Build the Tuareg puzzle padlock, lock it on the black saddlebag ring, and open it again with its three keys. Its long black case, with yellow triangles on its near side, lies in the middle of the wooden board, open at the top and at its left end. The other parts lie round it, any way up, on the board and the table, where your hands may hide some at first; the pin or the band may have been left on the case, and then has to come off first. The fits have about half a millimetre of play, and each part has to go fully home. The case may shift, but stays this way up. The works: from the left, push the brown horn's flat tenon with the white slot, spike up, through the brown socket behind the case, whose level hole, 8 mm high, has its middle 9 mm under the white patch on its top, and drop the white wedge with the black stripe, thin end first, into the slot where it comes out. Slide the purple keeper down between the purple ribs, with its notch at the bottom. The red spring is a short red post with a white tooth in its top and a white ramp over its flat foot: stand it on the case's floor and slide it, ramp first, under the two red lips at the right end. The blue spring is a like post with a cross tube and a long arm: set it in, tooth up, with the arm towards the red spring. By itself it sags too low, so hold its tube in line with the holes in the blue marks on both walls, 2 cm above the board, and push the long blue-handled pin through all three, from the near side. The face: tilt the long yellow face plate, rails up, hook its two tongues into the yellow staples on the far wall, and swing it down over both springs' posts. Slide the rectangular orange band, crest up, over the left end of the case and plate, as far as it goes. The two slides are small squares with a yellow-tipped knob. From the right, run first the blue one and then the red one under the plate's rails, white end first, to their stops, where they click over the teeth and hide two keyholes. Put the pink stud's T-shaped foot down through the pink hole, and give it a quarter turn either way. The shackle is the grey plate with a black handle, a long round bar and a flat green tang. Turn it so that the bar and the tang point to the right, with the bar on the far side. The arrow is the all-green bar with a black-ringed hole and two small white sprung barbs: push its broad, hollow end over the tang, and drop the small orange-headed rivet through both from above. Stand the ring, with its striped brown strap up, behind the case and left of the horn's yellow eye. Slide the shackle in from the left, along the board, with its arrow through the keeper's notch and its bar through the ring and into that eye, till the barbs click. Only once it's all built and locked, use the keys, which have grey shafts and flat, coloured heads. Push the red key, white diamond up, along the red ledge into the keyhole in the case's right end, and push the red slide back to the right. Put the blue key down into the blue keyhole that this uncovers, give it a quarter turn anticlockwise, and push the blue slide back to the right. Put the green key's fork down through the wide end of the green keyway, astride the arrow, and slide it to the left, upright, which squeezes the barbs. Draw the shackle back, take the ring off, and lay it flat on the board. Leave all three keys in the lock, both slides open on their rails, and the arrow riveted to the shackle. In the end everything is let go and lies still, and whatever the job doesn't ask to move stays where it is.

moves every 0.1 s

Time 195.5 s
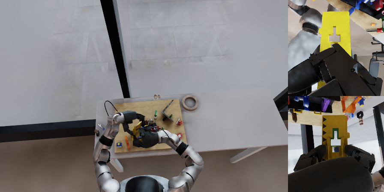C561 R488748328437548561427489433038e555738289 L488739330551556434574512567059e444734296

hold
L501500500500500500523
L501500500500500500523
L501500500500500500519
L499500500500500500512
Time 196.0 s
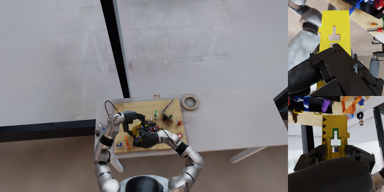C561 R488748328437549561426489433038e555738289 L489739330550555434574512566067e444734296

L499500500500499500509
L499500500500500500507
L499500501500499500506
L499500501500499500506
L499500501500500500505
L496496506500500500505
